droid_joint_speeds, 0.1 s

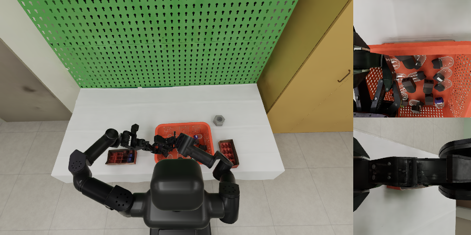R joints -41 -12 62 -95 -19 44 39, 400 186 170, -2 79 -61, 100 3 0, 36. L joints -82 68 -98 -94 150 58 26, 395 210 199, 2 -59 -81, 2 -81 59, 22. Camera -89 -21 1403, 53 3 -85, 1 -100 -2

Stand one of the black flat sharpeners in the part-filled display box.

[0.00, 0.00, 0.00, 0.00, 0.00, 0.00, 0.00, 0.48, 0.00, 0.00, 0.00, 0.00, 0.00, 0.00, 0.00, 1.00]
